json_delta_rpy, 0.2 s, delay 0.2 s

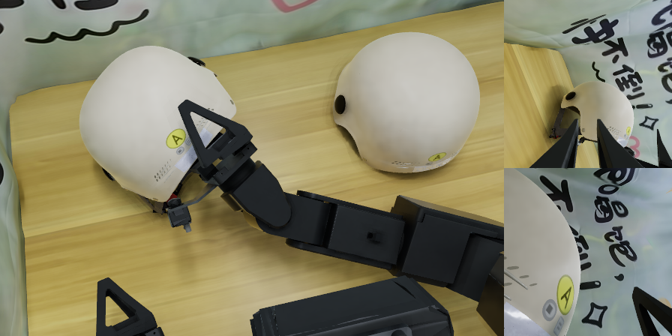R 371 82 214, 76 51 42, -35 -22 91, 91. L 181 216 160, 95 30 -9, 20 -33 92, 18. Camera 120 45 726, 30 -6 -95, -21 -98 0

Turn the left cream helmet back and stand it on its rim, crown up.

{"right": {"position": {"x": -5.2, "y": -5.5, "z": -10.5}, "rotation": {"roll": -2.2, "pitch": 2.8, "yaw": 0.3}, "grip": 1.00}, "left": {"grip": 0.20}}
